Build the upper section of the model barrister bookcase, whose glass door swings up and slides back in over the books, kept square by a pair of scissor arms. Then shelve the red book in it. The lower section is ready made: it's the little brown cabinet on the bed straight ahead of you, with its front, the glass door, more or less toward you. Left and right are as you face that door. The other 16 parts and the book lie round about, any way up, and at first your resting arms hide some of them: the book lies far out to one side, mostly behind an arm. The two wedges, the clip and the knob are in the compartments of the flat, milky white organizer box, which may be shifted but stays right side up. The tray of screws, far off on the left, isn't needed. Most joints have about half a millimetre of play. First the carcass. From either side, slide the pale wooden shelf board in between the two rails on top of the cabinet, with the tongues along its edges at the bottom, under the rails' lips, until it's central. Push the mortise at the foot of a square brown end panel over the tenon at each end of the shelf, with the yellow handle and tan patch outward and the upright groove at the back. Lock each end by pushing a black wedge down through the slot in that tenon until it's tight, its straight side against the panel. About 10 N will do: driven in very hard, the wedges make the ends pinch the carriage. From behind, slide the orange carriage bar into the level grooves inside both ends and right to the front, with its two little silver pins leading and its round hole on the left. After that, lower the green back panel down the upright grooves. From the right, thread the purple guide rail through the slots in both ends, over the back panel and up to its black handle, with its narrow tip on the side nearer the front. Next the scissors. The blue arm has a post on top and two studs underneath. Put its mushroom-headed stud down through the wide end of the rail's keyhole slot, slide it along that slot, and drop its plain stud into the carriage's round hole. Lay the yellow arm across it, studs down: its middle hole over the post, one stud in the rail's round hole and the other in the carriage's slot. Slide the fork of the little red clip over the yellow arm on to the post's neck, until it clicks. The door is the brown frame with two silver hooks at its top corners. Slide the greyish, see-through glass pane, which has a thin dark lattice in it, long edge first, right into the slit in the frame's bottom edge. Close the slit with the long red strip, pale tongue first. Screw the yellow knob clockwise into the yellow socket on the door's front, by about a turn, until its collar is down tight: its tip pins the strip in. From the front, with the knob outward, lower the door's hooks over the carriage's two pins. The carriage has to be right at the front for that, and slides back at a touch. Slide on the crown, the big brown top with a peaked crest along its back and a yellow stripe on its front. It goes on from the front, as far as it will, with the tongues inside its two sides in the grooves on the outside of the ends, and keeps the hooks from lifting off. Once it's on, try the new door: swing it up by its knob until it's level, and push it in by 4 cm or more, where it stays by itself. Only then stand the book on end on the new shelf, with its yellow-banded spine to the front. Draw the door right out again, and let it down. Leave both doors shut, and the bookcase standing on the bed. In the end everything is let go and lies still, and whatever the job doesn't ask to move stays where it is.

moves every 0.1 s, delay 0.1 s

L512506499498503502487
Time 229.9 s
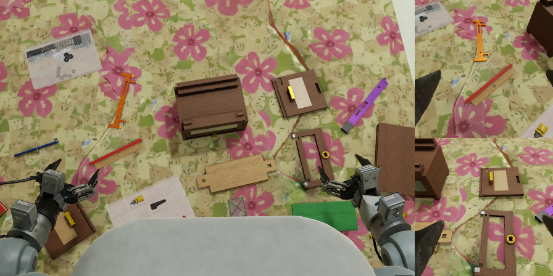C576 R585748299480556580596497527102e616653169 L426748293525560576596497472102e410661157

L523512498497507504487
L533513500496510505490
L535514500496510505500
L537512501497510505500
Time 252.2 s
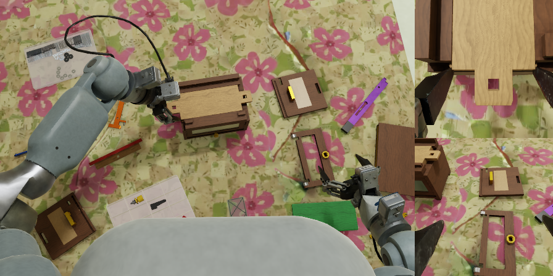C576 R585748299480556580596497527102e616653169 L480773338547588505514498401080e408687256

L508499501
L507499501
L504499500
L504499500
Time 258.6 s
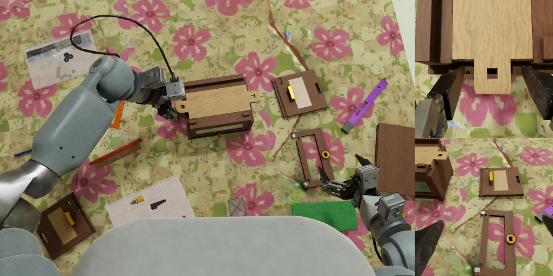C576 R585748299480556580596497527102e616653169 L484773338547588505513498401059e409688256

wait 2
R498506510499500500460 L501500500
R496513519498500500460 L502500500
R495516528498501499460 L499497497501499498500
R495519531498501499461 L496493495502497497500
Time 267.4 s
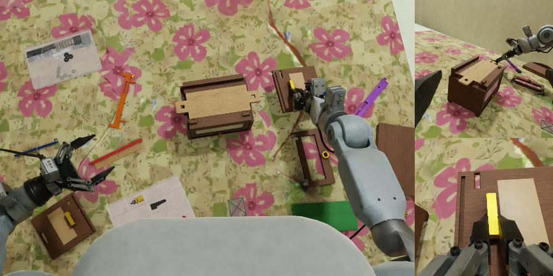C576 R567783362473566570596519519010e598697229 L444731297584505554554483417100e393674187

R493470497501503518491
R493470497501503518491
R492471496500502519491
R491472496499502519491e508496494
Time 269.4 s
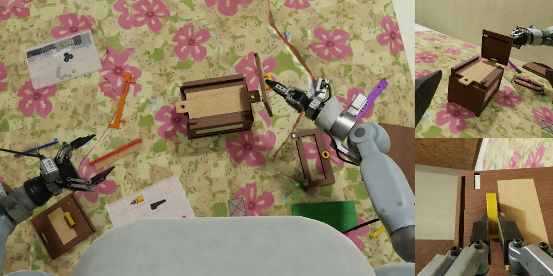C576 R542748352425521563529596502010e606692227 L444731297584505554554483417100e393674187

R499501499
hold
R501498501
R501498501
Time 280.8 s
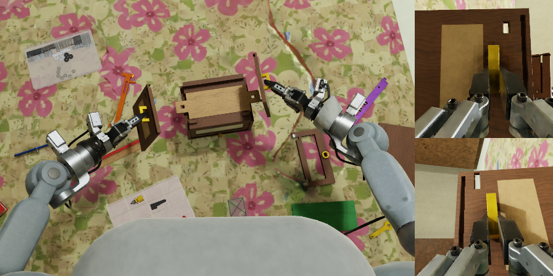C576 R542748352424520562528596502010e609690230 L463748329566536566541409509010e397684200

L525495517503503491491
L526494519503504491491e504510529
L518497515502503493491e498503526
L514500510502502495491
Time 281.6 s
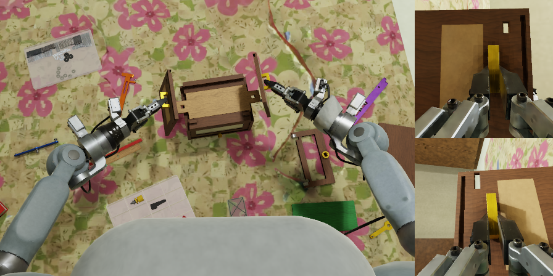C576 R542748352424520562528596502010e609690230 L476746338575520562525403501010e401690214

L506501501
L505499502
L506497502
L508498502
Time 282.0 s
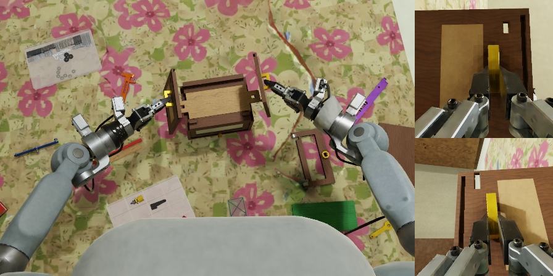C576 R542748352424520562528596502010e609690230 L478747339576519562524403500010e400690217

L509497502e497498507
L506497502e496497506
L503498500
L501497500
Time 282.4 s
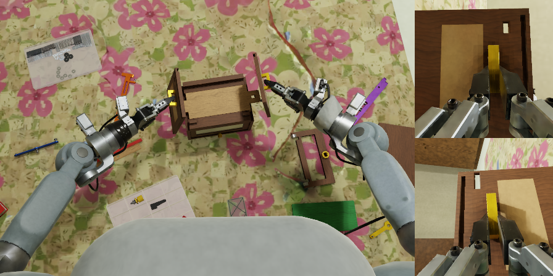C576 R542748352424520562528596502010e609690230 L480747340576519562524403500010e400690219

L501498500
L501498500
L500498500
L500498500
L501498500
L501498500
L501498500
L501498500
L501498500
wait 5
R497501498
R494501496
R493502496
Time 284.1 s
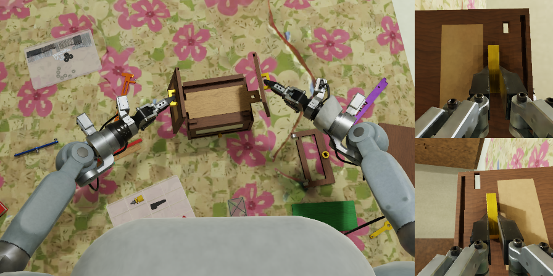C576 R541747352424520562528596503010e610690230 L481746340577519562524403500010e400690219

R494503497e509493504
R496504499e511491507
R497506498
R501503500499500503491
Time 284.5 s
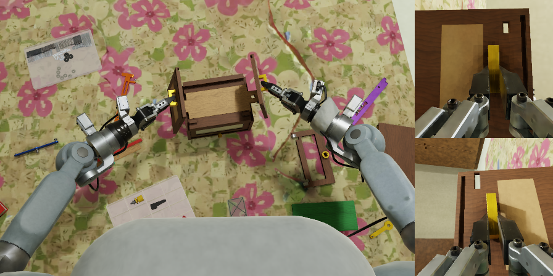C576 R539748351424520562527596502010e612688231 L481746340577519562524403500010e400690219

R506502501498499508491
R507503501498499510491e501498517
R508504502498501509491e501497518
R504504500498500505491
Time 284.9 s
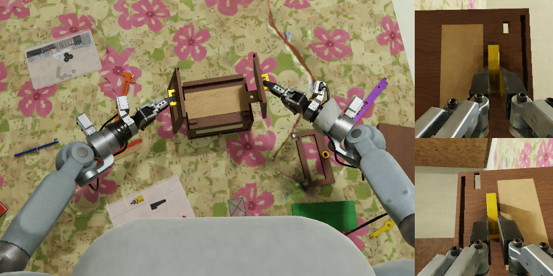C576 R541748351422513561516599501010e611688235 L481746340576519562524403500010e400690219

R503504500499500506491
R502501501499500509491
R501504500498500506491e497500512
R500502501e502497508
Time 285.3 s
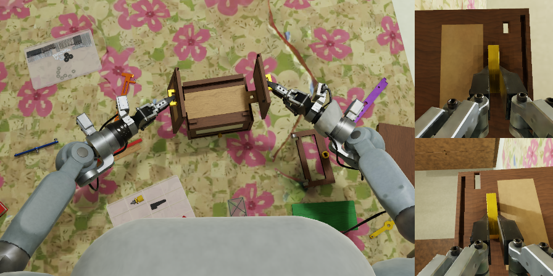C576 R543749351421506561507600498010e609689239 L481746340576519562524403500010e400690219

hold
hold
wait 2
R498501500500500503491
R496501499500500505491
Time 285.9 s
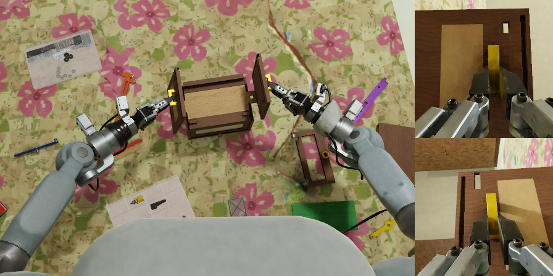C576 R543749351421505561505600498010e610688240 L481746340576519562524403500010e400690219

R493502499499500504491
R493501499499500503491e501498507
R493500499e504495507
R491501498
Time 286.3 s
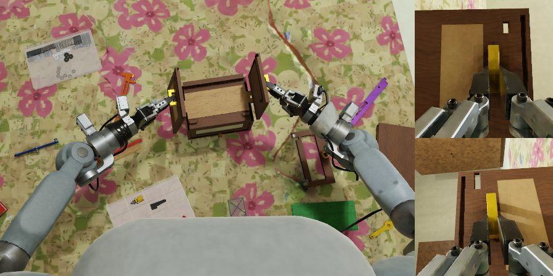C576 R541749351421501562500600497010e608689242 L481746340576519562524403500010e400690219

R490500498500499499491
R490500498500500498491
R492500498
R493500498501500498491e507494504
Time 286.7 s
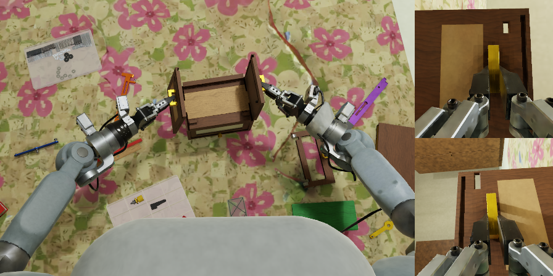C576 R538749351421502561501600497010e609688243 L481746340576519562524403500010e400690219

R493500499501500497491e508492506
R493500498
R495500499
R497501500
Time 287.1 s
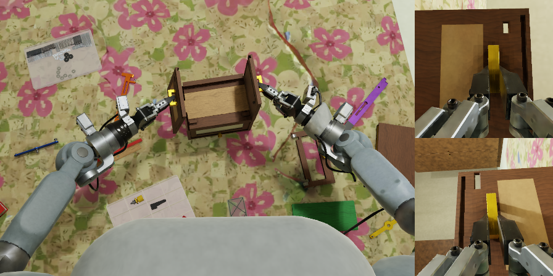C576 R536749350421504562503600498010e611686244 L481746340576519562524403500010e400690218

R498501500
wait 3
L498498500
L497495500500499499491
L497493500
L498493500
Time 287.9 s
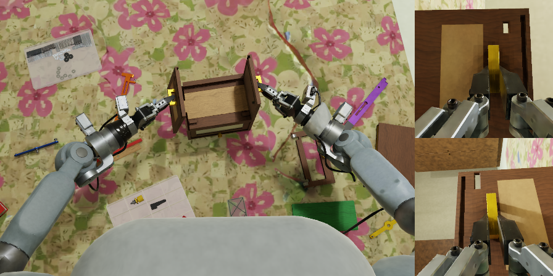C576 R536749350421504561504600498010e611686244 L481745340576518562523403500010e399689218

L500495501
L502498501e494496506
L503501501e495496507
L504501500
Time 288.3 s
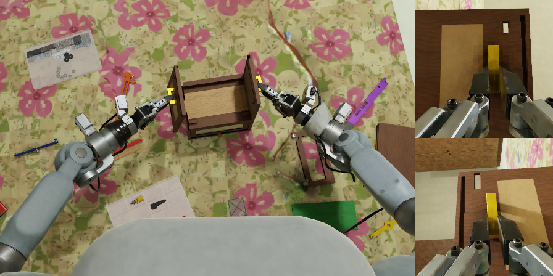C576 R536749350421504561504600498010e611686244 L481744340576518563522403500010e398688218

L503501501
L502502501
L499502501501501497491
L495502500501500493491
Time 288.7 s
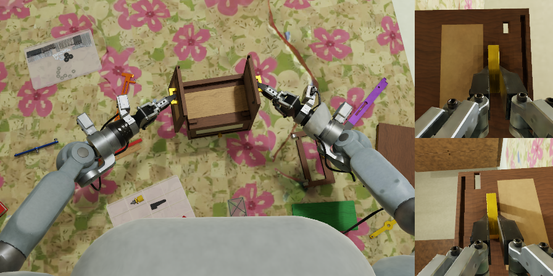C576 R536749350421504561504600498010e611686244 L482744340576517562522402500010e398688219

L495503500500499495491
L495502500501500494491
L494500500501500491491e502502509
L495503500500500494491e500500509
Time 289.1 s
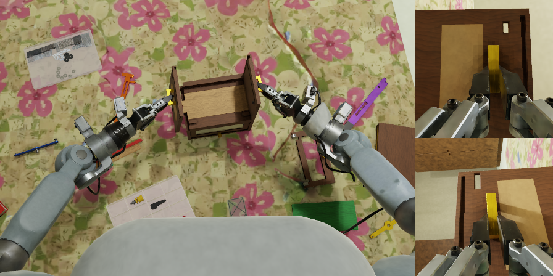C576 R536749350421504561504600498010e611686244 L479744339578508563512401498010e399689220

L497503500501500494491
L497502500501500491491
L499502501500500494491
L501502501
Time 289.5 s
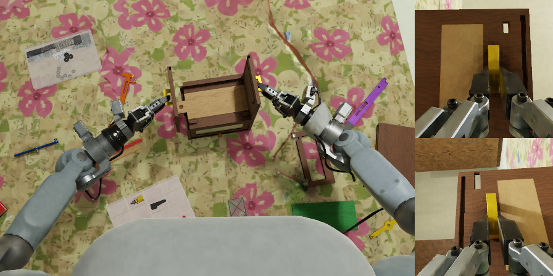C576 R536749350421504561504600498010e611686244 L477744339578499563501400496010e401691223

hold
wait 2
L501500500501500498491
L501499500501500495491
L503500501501500495491
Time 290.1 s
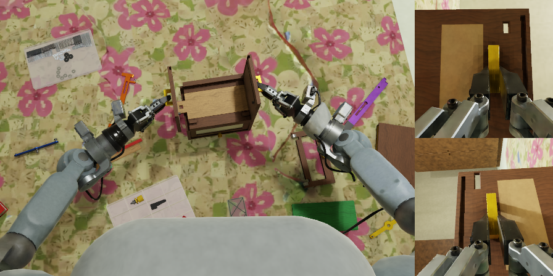C576 R536749350421504561504600498010e611686244 L477744339578496563499400496010e402691224

L505500501501500497491
L507500501e499499507
L507499502e496497507
L507500501500501501491
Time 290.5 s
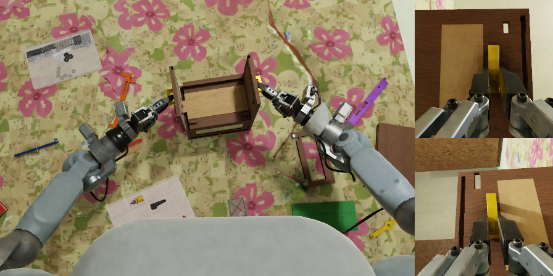C576 R536749350421504561504600498010e611686244 L479744339577492563494400495010e404693226

L507499501499501502491
L506499501
L505499501500500502491
L505500501500500503491
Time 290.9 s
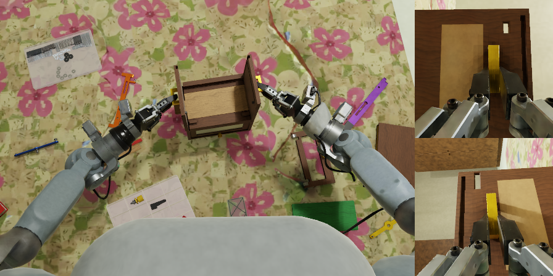C576 R536749350421504561504600498010e611686244 L482744340578495562497400496010e403692227

L504499500
hold
hold
hold
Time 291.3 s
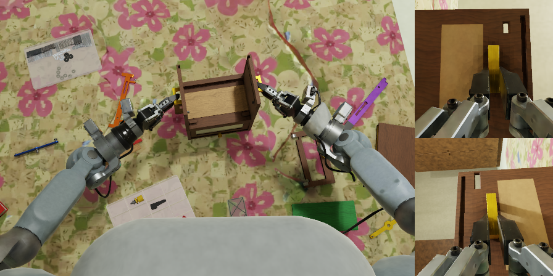C576 R536749350421504561504600498010e611686244 L483744340578496562499400496010e403692227

L500500499500500500522
L500500499500500500522
L500500500500500500518
L499502500500499500506
L499502500
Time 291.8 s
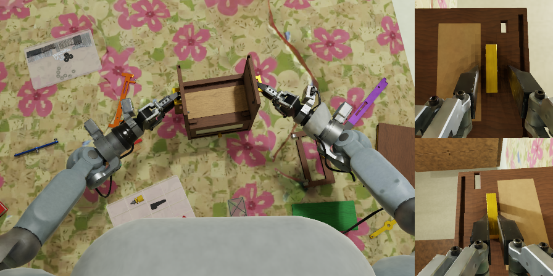C576 R536749350421504561504600498010e611686244 L483743340578496562499400495030e403692227

L499502499
L498502500
L498502499
L497503499
L488503492
L480503486
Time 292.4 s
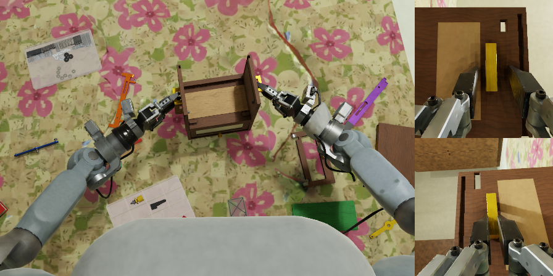C576 R536749350421504561504600498010e611686244 L483743339578495562498400495031e402691226

L474506483501500506500
L475505484502500511500
L474507481504500515483
L475508477505501518483
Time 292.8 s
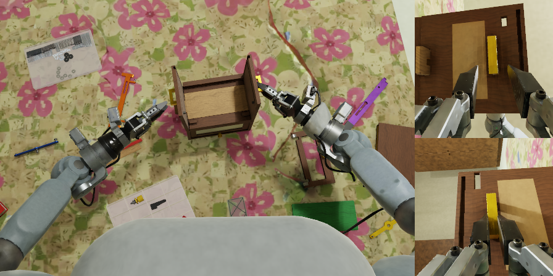C576 R536749350421504561504600498010e611686244 L474745333578502563509401492029e395686221

L476512473505502519488
L477511473506503518500
L478513472505504518500
L478513472504504519500
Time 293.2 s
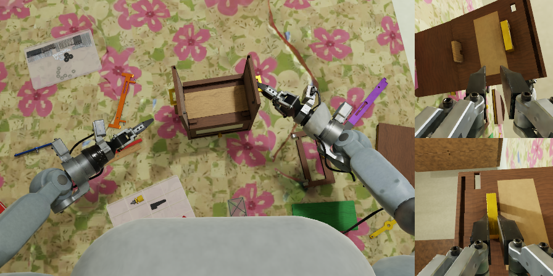C576 R536749350421504561504600498010e611686244 L465750322577518561534407484015e386676215

L480513471504505518500
L483512469505505518500
L483514468504506518500
L484514466503507517500
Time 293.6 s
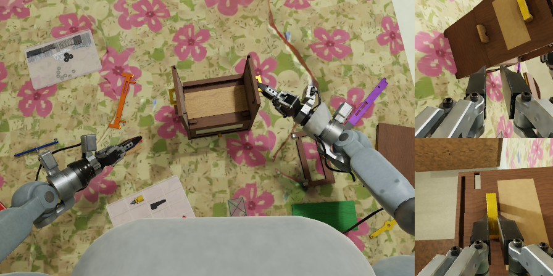C576 R536749350421504561504600498010e611686244 L458755311574535557557421475015e378665211

L484514468504507517500
L485514467504508517500
L486514466503509517500
L485514466503509517500
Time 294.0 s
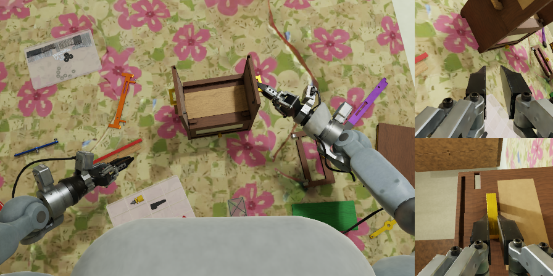C576 R536749350421504561504600498010e611686244 L452762298569550552571440464015e373655210

L487514466502510516500e493480497
L488515465502510516500e494482498
L486513468502510516500
L487513467502512516500
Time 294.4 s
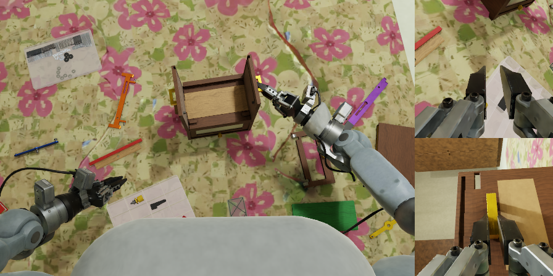C576 R536749350421504561504600498010e611686244 L447768284562564544577460451015e370647210

L489514466501512515500
L490515465501512514500
L490515465501513514500
L489516465500513514500
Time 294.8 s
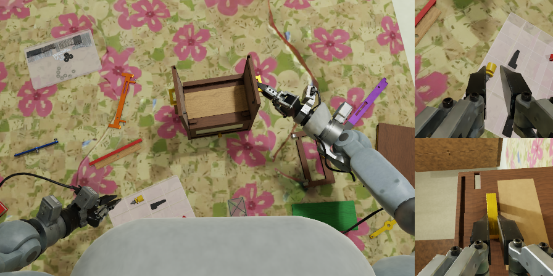C576 R536749350421504561504600498010e611686244 L443774270554576536573478436015e368641211

L490516467500514513500
L491516467499514513500
L494510480499508508500
L497509484500507506500
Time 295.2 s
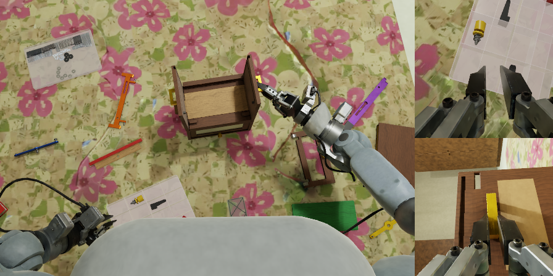C576 R536749350421504561504600498010e611686244 L439780257545586525563490423015e367639212

L495512482500509508500
L497512481499508507500
L498507491500505504500
L499507494500504503500
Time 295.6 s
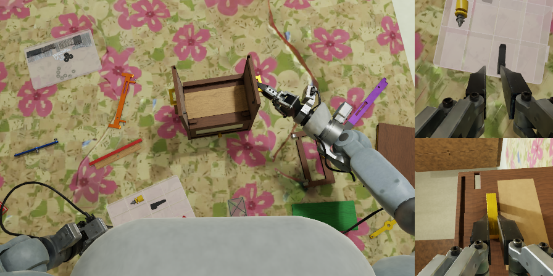C576 R536749350421504561504600498010e611686244 L437784250540590520554494416015e368641211

L499509494500505504500
L499510494499505504500
L498508496500504503500
L498507497500503502500e503506494
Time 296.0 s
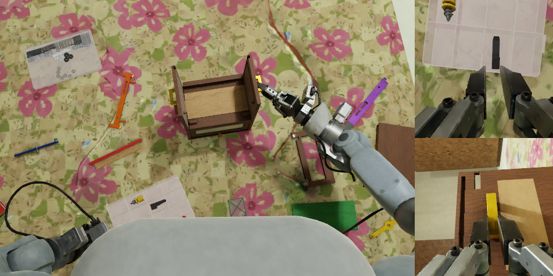C576 R536749350421504561504600498010e611686244 L438787248537591517548496413015e368643210

L498507495499502503500e503507494
L498507496500502503500
L499506497500503502500
L498505497
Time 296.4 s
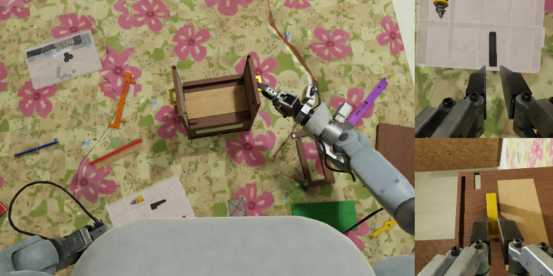C576 R536749350421504561504600498010e611686244 L438789246535593515545497411015e369645209

L497503500
L497502500
L498502500
L498502500
L498501500
L497501500
L497501500
L498501500
L497501500
L497501500
L498501500
L498501500
L497501500
L500509501
L502516502
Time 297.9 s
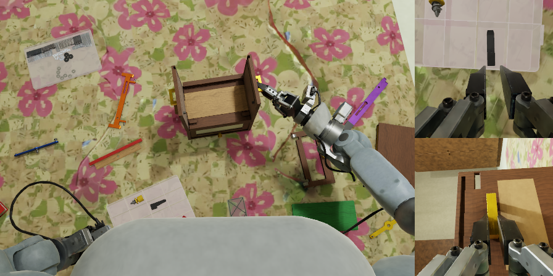C576 R536749350421504561504600498010e611686244 L438791246534593514544497410015e370647209

L502515502
L499512502
L500511502
L500511502
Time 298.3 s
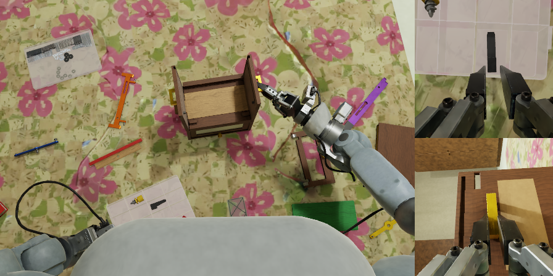C576 R536749350421504561504600498010e611686244 L440795247535593514544497410015e372652207

L500509502
L499507501
L499507501
L499508501
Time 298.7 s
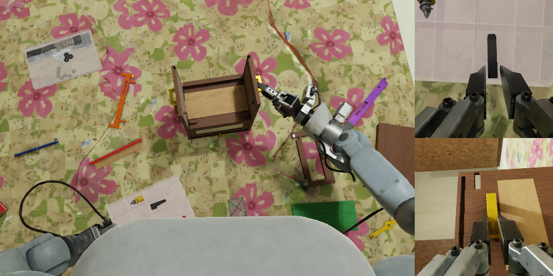C576 R536749350421504561504600498010e611686244 L441798247535593514544497410015e373655207

L499508501
L499506500
L498503500
L497502500
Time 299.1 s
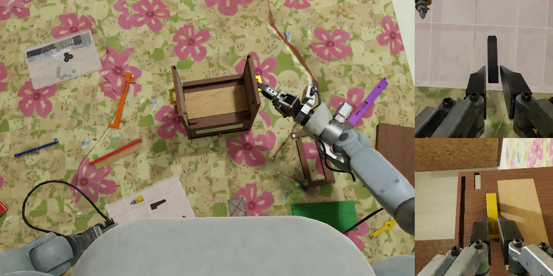C576 R536749350421504561504600498010e611686244 L442800248535593514544497410015e374657207

L497502500
L497502500
L497502499
L497502499
L497501499
L497501499
L497501499
L497501499
L497501499
L497501499
L497501499500499501485
L498501500500499501485
L500501499500500500491
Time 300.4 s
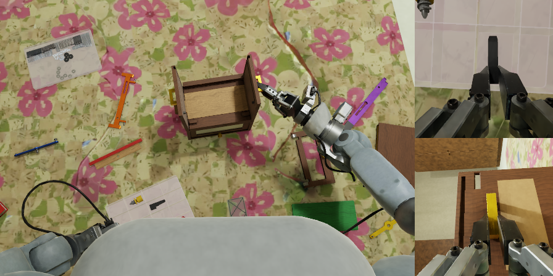C576 R536749350421504561504600498010e611686244 L441800248534593515544498410010e374656207

L500501499500500500491
L500500499500500500491
L500489499
L500478499
L503470503501502499491
L507468506502505497491
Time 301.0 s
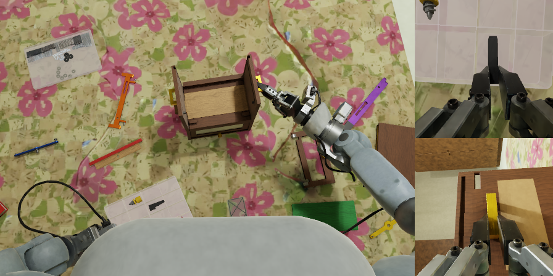C576 R536749350421504561504600498010e611686244 L440795247533593514544498410010e372652208

L510466518505510495491
L513465529508514493491
L513470537509514493491
L512477536508512494491
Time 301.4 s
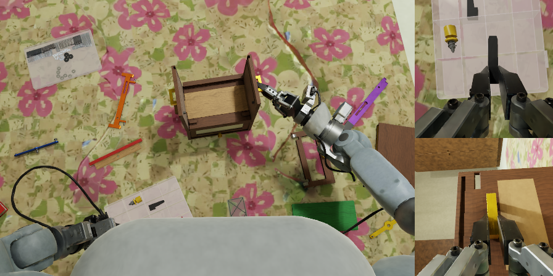C576 R536749350421504561504600498010e611686244 L442783254542590515530502404010e368644212

L511482532506510495491
L508484533507510495491
L509484536508511495491
L508487533507509496491
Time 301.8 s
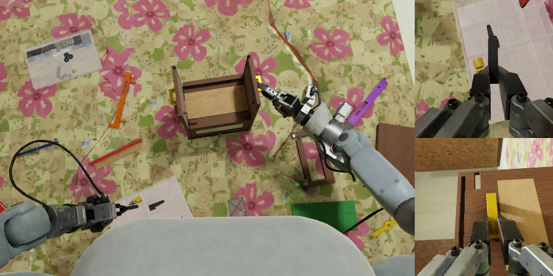C576 R536749350421504561504600498010e611686244 L445777266551585515514510401009e368643214

L511486534508509495491
L512486535509510495491
L511487534508509495491e506518501
L511488534508509495491e507520501
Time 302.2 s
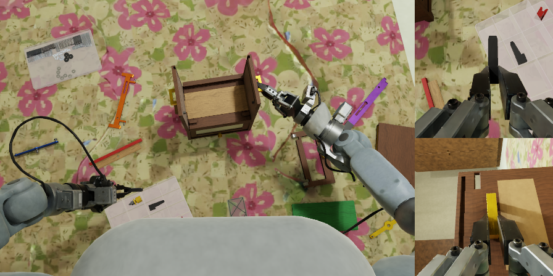C576 R536749350421504561504600498010e611686244 L448772279558580516500520402009e369648216

L511488536509509495491
L510489535509508495491
L505493522518518501491
L501497509528529507491
